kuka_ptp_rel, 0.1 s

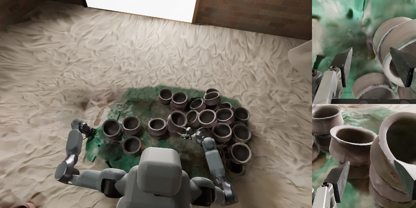R joints -58 51 16 90 19 -14 -45, 528 -166 312, 54 70 -47, 80 -60 4, 62. L joints 48 -24 -16 -68 -156 26 -73, 425 600 267, 15 -6 -99, 97 -20 16, 51. Camera -100 12 1626, 56 4 -83, 9 -100 1

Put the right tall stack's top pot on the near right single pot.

R: PTP_REL {A1 1.83, A2 0.25, A3 -0.91, A4 -1.79, A5 -0.28, A6 0.77, A7 -1.63}
R: GRIP(62.2)
L: PTP_REL {A1 -0.03, A2 -0.05, A3 -0.01, A4 0.08, A5 0.07, A6 0.09, A7 0.00}
L: GRIP(52.0)
